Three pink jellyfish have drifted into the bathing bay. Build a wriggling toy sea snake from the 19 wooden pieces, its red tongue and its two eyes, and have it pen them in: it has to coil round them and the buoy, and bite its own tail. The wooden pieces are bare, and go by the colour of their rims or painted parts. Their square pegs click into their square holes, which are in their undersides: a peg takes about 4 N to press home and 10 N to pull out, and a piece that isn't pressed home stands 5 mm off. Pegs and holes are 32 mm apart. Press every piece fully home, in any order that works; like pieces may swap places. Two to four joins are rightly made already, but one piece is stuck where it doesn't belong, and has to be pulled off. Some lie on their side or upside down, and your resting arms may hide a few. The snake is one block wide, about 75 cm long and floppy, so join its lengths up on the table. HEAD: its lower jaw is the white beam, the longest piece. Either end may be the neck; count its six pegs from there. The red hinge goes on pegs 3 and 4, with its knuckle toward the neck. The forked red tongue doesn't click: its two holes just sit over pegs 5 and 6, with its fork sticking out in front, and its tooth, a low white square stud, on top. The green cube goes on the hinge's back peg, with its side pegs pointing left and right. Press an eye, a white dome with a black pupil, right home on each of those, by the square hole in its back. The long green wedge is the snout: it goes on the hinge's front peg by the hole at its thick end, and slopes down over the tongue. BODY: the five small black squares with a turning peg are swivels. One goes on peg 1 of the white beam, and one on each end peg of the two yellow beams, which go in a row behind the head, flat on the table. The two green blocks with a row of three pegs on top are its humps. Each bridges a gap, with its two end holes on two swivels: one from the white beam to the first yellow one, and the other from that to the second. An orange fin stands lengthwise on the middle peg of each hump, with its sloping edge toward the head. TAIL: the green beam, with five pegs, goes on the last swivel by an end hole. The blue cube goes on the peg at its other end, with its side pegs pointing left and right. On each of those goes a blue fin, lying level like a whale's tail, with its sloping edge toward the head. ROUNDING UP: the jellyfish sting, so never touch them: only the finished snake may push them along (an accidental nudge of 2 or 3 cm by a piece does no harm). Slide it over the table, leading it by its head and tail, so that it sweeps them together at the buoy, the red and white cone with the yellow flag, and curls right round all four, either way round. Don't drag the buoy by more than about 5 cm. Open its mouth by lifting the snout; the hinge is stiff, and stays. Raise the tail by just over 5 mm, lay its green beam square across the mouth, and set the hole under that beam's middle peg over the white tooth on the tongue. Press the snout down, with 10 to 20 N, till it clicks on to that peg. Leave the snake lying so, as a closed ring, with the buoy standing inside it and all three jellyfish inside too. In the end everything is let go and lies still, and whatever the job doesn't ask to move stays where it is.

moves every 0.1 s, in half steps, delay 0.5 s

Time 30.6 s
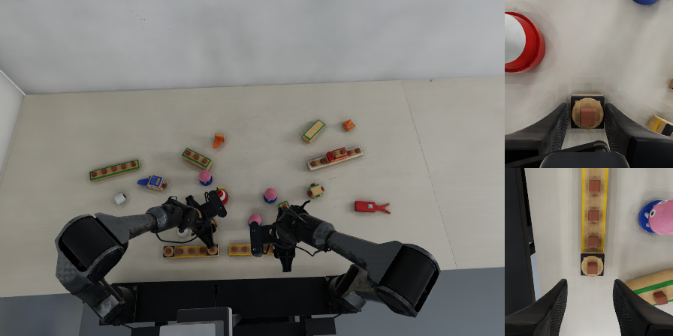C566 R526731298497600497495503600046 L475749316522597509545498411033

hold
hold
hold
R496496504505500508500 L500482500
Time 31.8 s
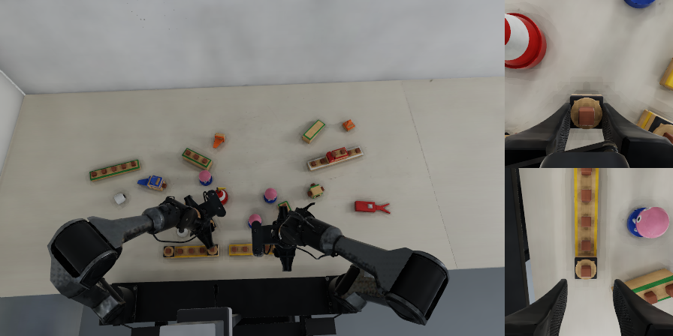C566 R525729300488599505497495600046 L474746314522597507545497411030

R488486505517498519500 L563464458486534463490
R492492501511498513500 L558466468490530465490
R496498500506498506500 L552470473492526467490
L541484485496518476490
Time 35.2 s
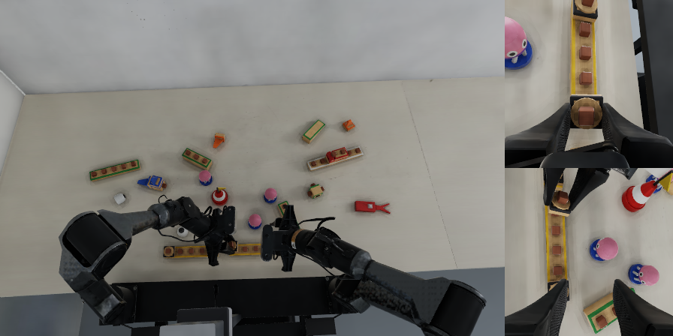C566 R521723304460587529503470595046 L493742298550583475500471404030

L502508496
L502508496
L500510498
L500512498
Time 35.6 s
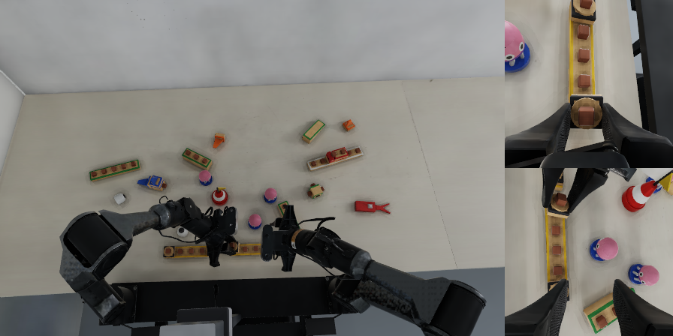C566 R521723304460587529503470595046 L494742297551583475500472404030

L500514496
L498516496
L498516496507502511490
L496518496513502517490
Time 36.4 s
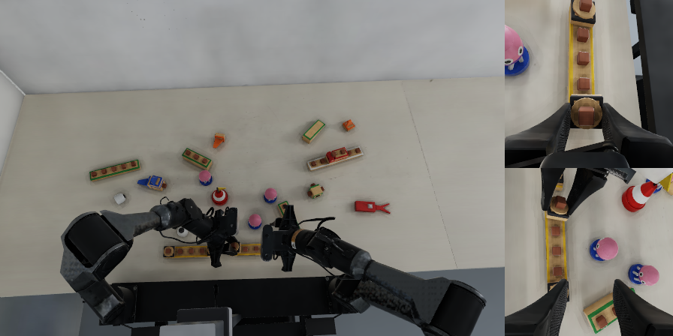C566 R521723304460587529503470595046 L495742297552582476500472404030

L490516501530500534490
L488516501530500532490
L486520503519500519490
L486526505507498509490
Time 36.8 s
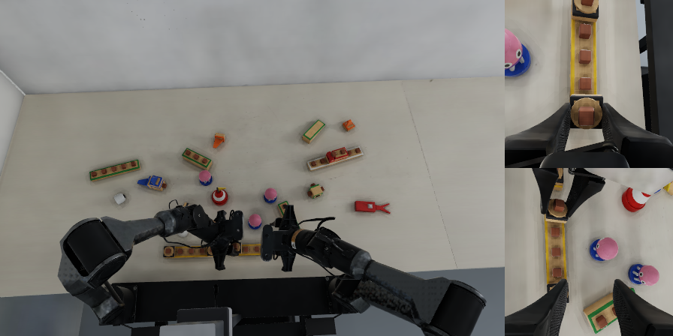C566 R521723304460587529503470595046 L496742297543589483502481402030

L482528501500500506490
L476532496499502508490
L472536494497500510490
L469540490497500512490
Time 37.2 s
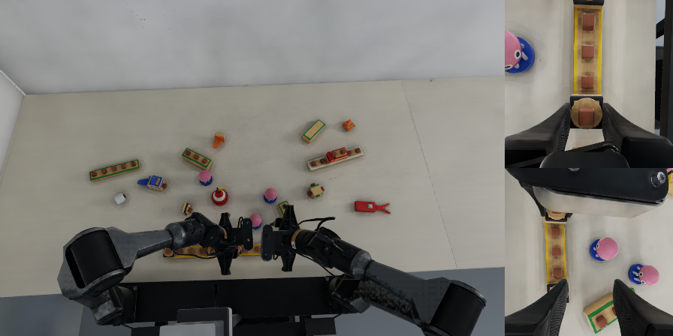C566 R521723304460587529503470595046 L496742297527596497504496400030

L465544488495502514490
L461548485495502514490
L463548486495502514490
L461550485495502516490
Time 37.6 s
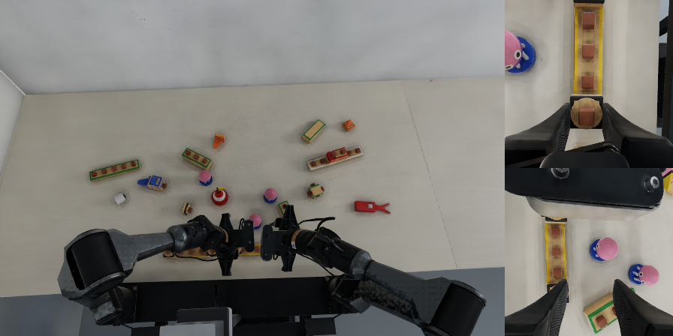C566 R521723304460587529503470595046 L496743297526597499504498400030

L457554483493500518490
L457554483493500518490
L455556481493500518490
L451558479491502519490
L451556479491502519490
L451556479491502519490
L451556479491502519490
L451556479491502519490
L451556479491502519490
L451556479491500519490
L451556479491500519490
L451556479491500519490
L451556479491502519490
L455550481493502518490
L459542483493500516490
L463538486495500514490
L465532488495500512490
L467532488495500512490
L471526490495500512490
L474520492497500510490
L476516494497500508490
L478510495500500506490
L482506497
L484500499502500504490
L490494499
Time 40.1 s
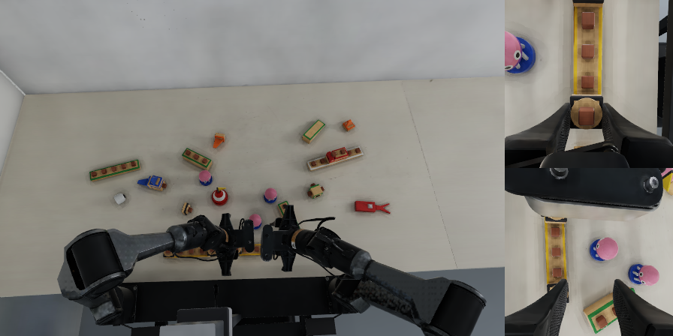C566 R521723304460587529503470595046 L496743297526597499504498400030

L492494499
L496494502
L500494504
L500494504
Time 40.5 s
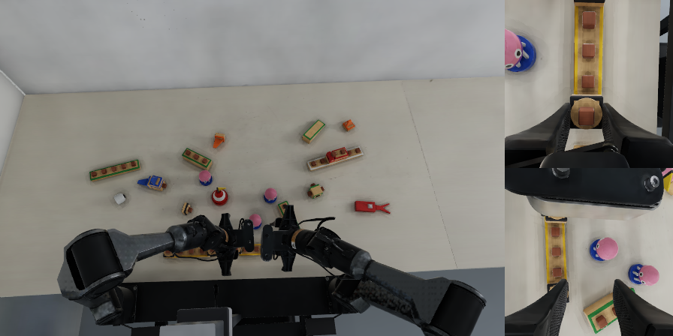C566 R521723304460587529503470595046 L495743297525597499504498400031

L500494504
L500494504
L500496502
L500498502
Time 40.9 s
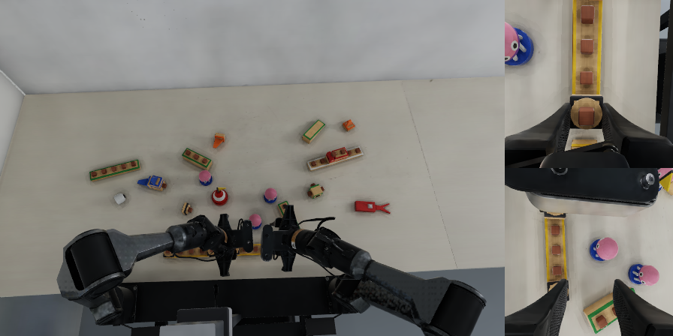C566 R521723304460587529503470595046 L494743296523597498505497400031

hold
hold
hold
hold
hold
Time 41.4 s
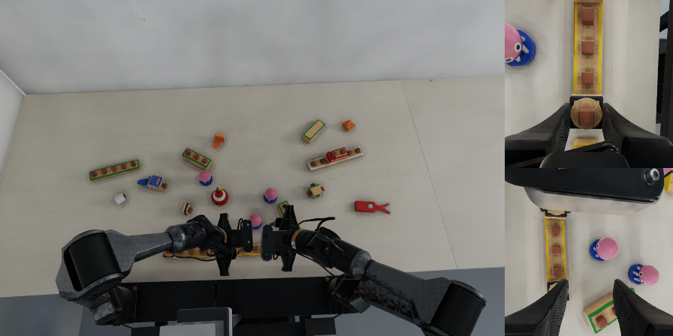C566 R521723304460587529503470595046 L494742297523597499504498400031

hold
L502500496
L505498492500500498490
L504498496
L502498502
L504500504
L502502502
L504502500
L504504502
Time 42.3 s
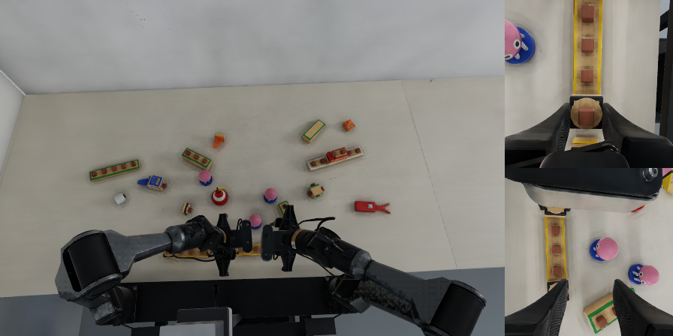C566 R521723304460587529503470595046 L493742297523597499505498400031

L504502502
L504504502
L504504502
L504504500
L504506500
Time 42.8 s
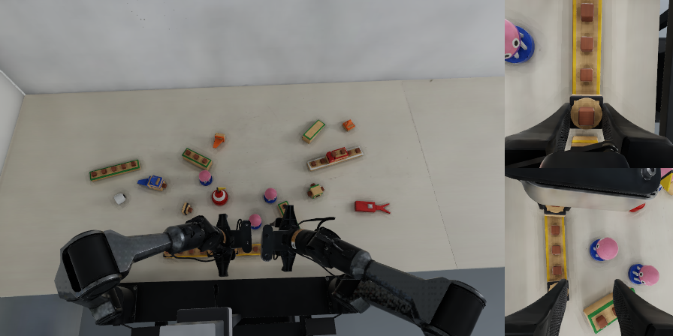C566 R521723304460587529503470595046 L493742296523597499504498400031

L504506500
L504510500
L502514500
L500512500
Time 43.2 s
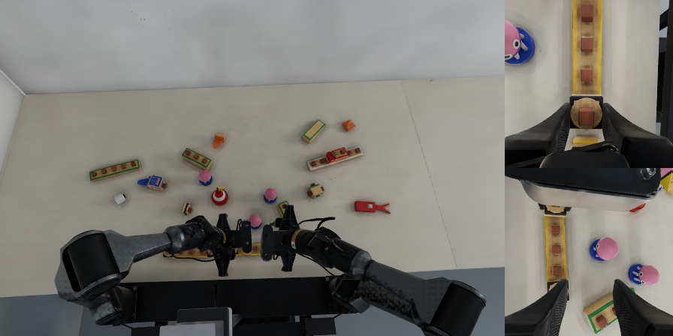C566 R521723304460587529503470595046 L493742297523597499504498400031

L498508500
L498508500
L498506500
L498504500
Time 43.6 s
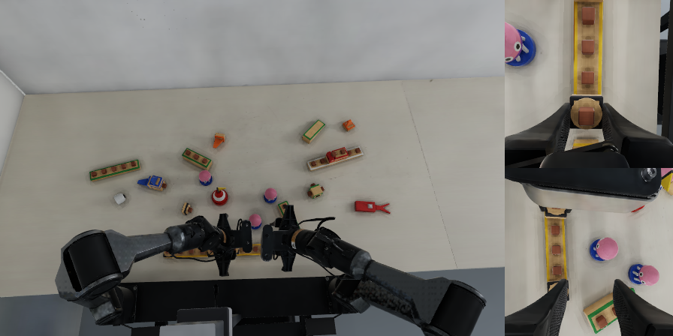C566 R521723304460587529503470595046 L494742297524597499504498400031

hold
hold
hold
L500508500
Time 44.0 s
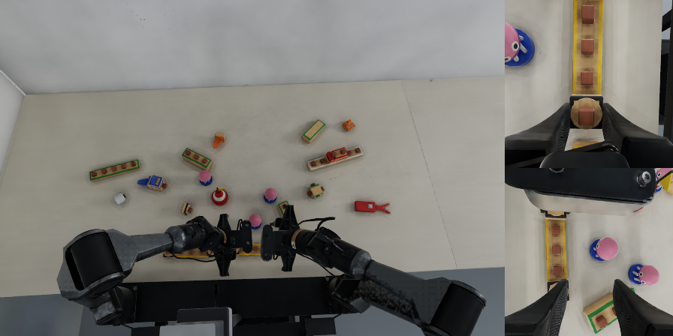C566 R521723304460587529503470595046 L494743297524597499504498400031

L500516500
L496518498500500502490
L490520493498502506490
L485520491495502508490
L481522489495502508490
L479524487495502510490
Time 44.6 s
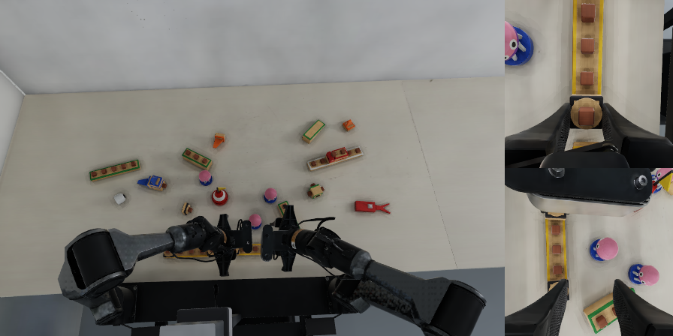C566 R521723304460587529503470595046 L494744297524597499504498400031

L475528484493502512490
L471530482493502514490
L467534480491502515490
L467536478491502515490
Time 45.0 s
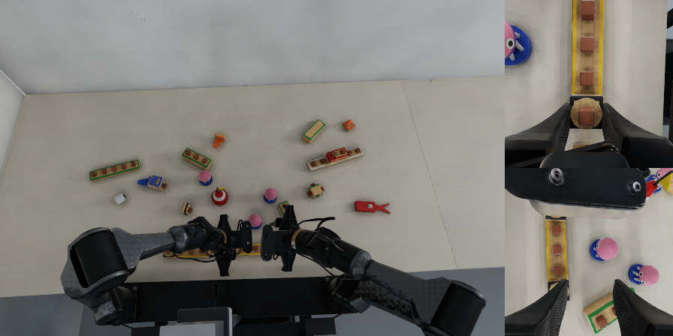C566 R521723304460587529503470595046 L494745297524597499504498400031

L464538476491504515490
L460542475491504517490
L460542475489504517490
L462540475489502517490
L464540476491502517490
L464540476491502517490
L464540476491502517490
L464540476489502517490
L464540476489502517490
L464540476491502517490
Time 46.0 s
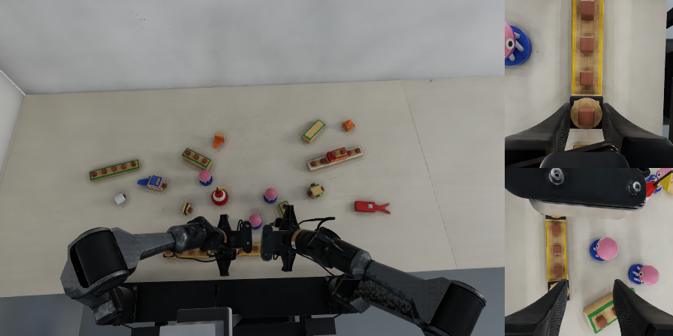C566 R521723304460587529503470595046 L494745297524597499504498400031

L463540478491502517490
R513500517500512500500 L483518489495502508490
R526500534500522500500 L500500500500500500490
R549500553500536502500 L496504498498500502516
R564502566500546502500 L492506495498500504516
R585500574498558502500 L492506495498500504513
R599500577498564502500 L496502496
R600500565500560502500 L500482496
R593500550500554502500 L502462496
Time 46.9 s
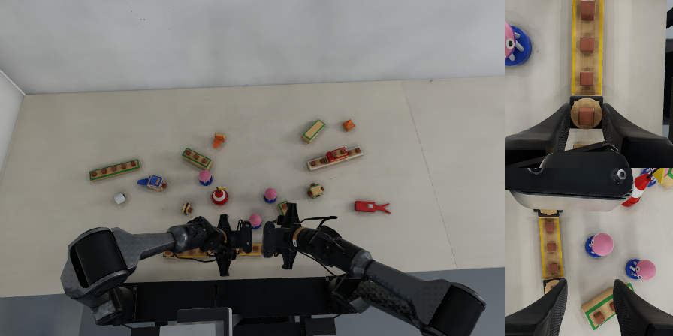C566 R523723307462587531510470595046 L494745297524597499504498400031

R578500537500544502500 L504428500498502500500
R566500526498538502500 L506400506
R555502520498530502500 L506384534504508500506
R545502515498526500500 L502380562510512505506
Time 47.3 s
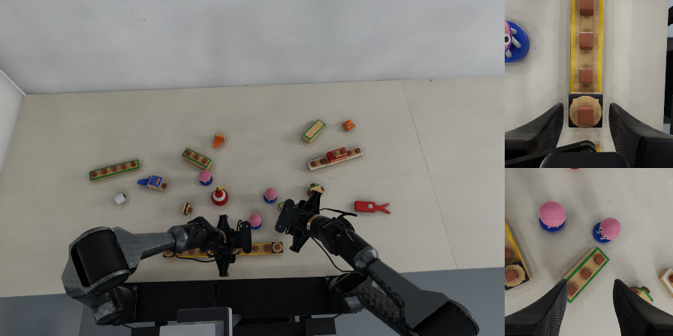C566 R537723319473587542541471587046 L493746297523597498504497400045

R527502510498516500500 L495396598514520507500
R516502505498508500500 L490414618513524509500
R508502503 L479440633513528511500
R504502502 L469464636511530513500
